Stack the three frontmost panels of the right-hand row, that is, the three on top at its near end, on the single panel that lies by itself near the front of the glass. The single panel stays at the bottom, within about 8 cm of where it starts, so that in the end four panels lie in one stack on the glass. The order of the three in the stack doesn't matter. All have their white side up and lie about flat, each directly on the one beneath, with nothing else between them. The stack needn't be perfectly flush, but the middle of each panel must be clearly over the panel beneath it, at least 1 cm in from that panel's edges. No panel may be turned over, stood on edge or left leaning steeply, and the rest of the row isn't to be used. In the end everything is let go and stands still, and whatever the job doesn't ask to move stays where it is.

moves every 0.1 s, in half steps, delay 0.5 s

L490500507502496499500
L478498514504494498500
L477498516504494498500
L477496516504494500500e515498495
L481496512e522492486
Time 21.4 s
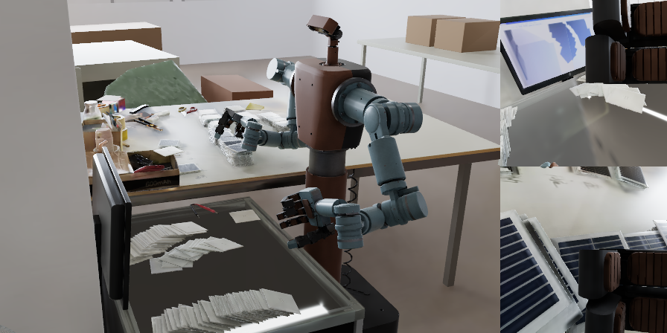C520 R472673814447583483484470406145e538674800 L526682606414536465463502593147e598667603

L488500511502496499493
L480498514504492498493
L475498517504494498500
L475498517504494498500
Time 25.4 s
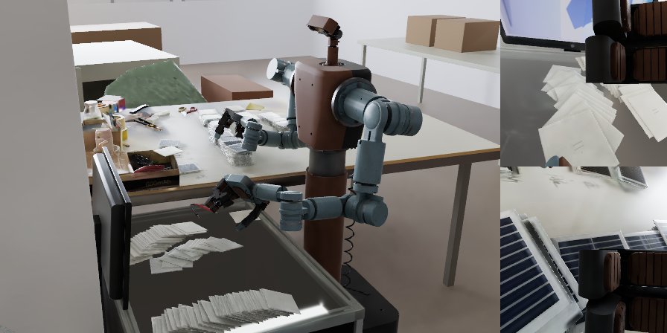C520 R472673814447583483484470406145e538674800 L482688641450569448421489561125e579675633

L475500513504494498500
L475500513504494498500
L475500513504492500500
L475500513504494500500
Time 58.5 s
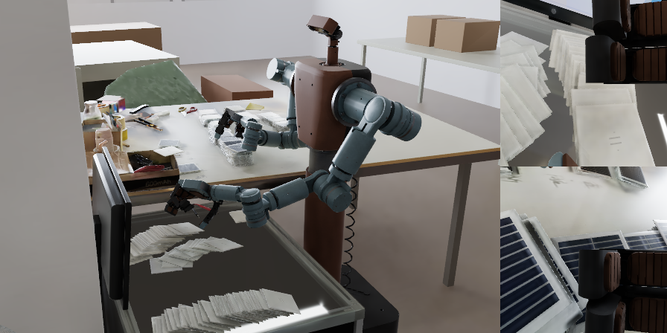C520 R472673814447583483484470406145e538674800 L450699659472583453409491540114e558662649

L496500497
L496500497
L496502497
L496502497
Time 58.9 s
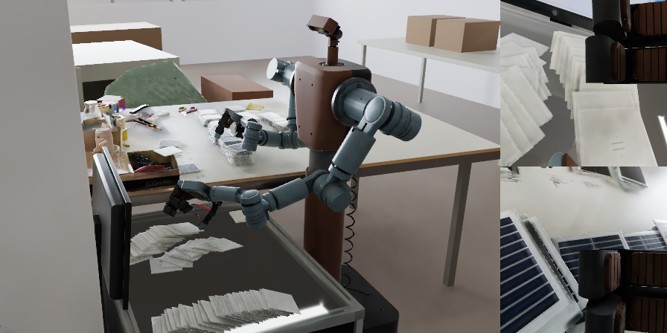C520 R472673814447583483484470406145e538674800 L450699658471583452408491539114e558662649

L496500496
L496500497
L496500497
L496502497
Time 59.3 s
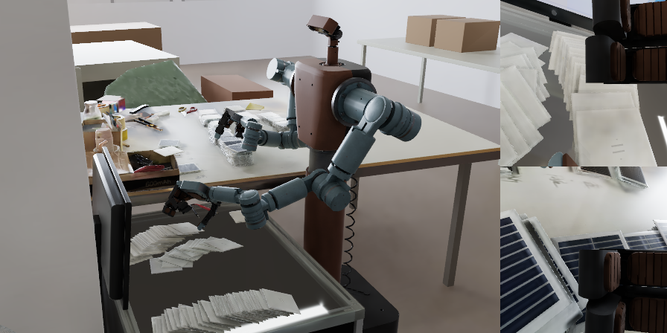C520 R472673814447583483484470406145e538674800 L449699658471583452409490539114e557661649

hold
hold
hold
hold
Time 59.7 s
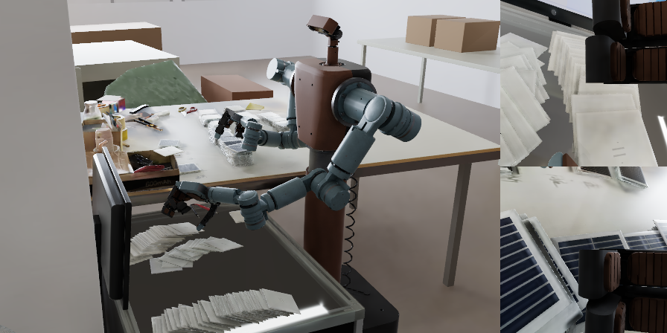C520 R472673814447583483484470406145e538674800 L448700658471583452409490539114e556661648

hold
L499502498
hold
L499502498
L499504498
L501506497
L501504497
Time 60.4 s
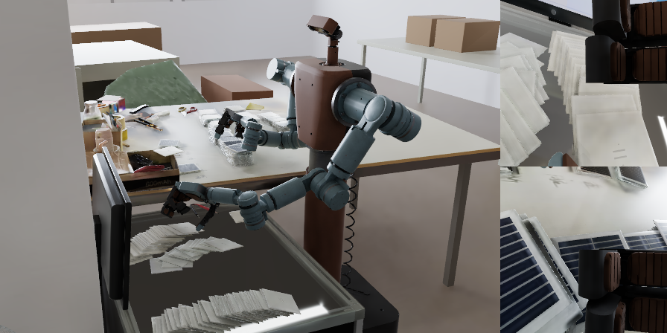C520 R472673814447583483484470406145e538674800 L448700658471583452409490539114e556660648

L499504498
L499504498500498500500
L499504498
hold
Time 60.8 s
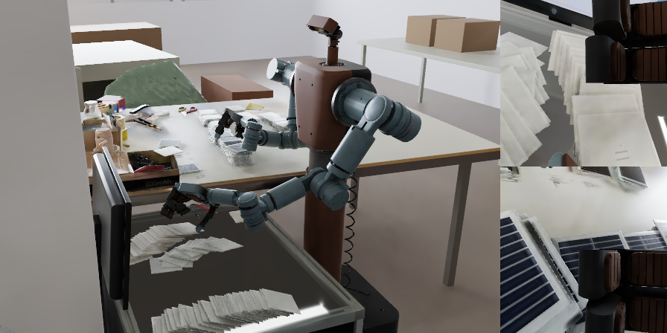C520 R472673814447583483484470406145e538674800 L447701657471583452409490539114e555660648

L502504499
L500504500
L500504500
L500504500
